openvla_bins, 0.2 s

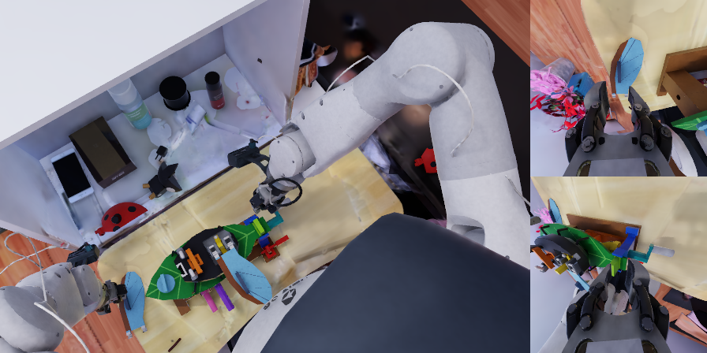R -11 73 1024, -33 49 81, 76 -37 54, 23. L -361 293 1055, 5 30 95, 92 -38 7, 33. Camera 1150, 0 -30 -95

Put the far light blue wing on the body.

128 125 131 126 126 128 49 128 129 132 128 128 128 69
